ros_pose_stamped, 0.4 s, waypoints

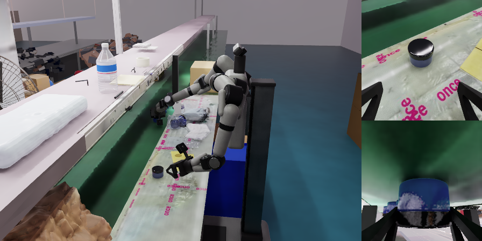R 549 -486 35, 26 -66 -71, 93 36 0, 57. L 272 374 93, 74 -52 -42, -57 -82 -1, 89. Camera 41 1729 834, 14 -93 -34, -99 -15 0
right_pose: {position: {x: 0.5491, y: -0.4864, z: 0.0355}, orientation: {x: 0.523, y: 0.762, z: -0.215, w: 0.315}}
right_gripper: {position: 0.0572}
left_pose: {position: {x: 0.2715, y: 0.3741, z: 0.0926}, orientation: {x: 0.805, y: -0.254, z: 0.513, w: 0.159}}
left_gripper: {position: 0.0891}

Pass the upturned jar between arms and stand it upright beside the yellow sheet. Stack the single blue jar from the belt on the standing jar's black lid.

right_pose: {position: {x: 0.5470, y: -0.4475, z: 0.1041}, orientation: {x: 0.525, y: 0.760, z: -0.219, w: 0.315}}
right_gripper: {position: 0.0448}
left_pose: {position: {x: 0.2714, y: 0.3744, z: 0.0927}, orientation: {x: 0.805, y: -0.255, z: 0.512, w: 0.159}}
left_gripper: {position: 0.0897}
